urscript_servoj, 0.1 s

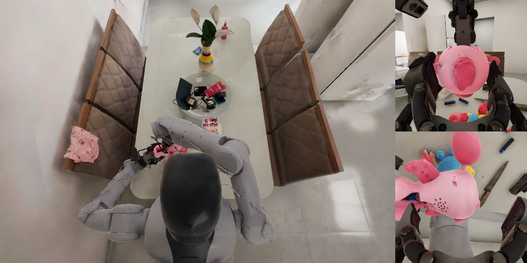R joints 47 -107 -36 -68 66 43 69, 376 95 249, 3 -7 -100, 33 -94 8, 120. L joints 81 -39 -56 -89 70 -40 69, 347 180 226, 31 -80 52, -93 -36 0, 68. Camera 44 -36 1237, 38 1 -93, 0 -100 -1
servoj([0.8189, -1.8681, -0.6284, -1.1803, 1.1510, 0.7545, 1.1965]) # right
rq_move(1) # right
servoj([1.4057, -0.6880, -0.9707, -1.5513, 1.2161, -0.6930, 1.2035]) # left
rq_move(112) # left

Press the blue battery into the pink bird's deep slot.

servoj([0.8103, -1.8807, -0.6245, -1.1738, 1.1550, 0.7620, 1.1883]) # right
rq_move(0) # right
rq_move(198) # left
